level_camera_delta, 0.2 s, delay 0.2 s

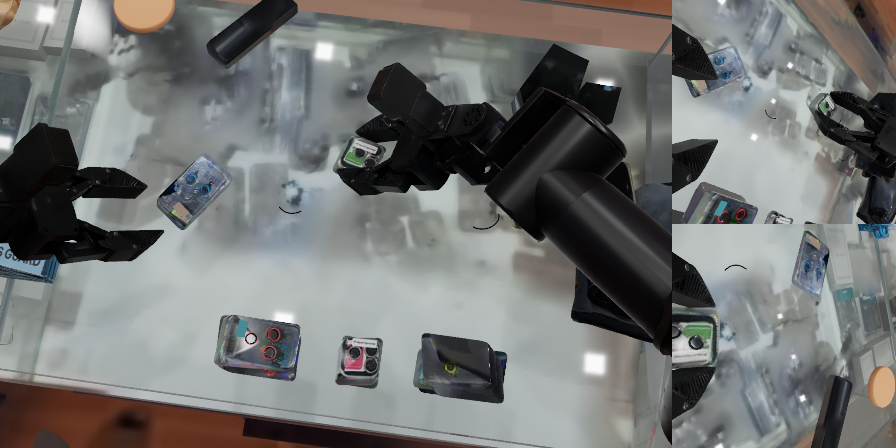R 27 1008 431, -58 77 27, 42 0 91, 54. L -220 915 320, 62 74 26, 38 0 -92, 55. Camera 1061, 0 95 32, 100 0 0

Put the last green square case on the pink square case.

R501488440499491500494 L500500500500500500499
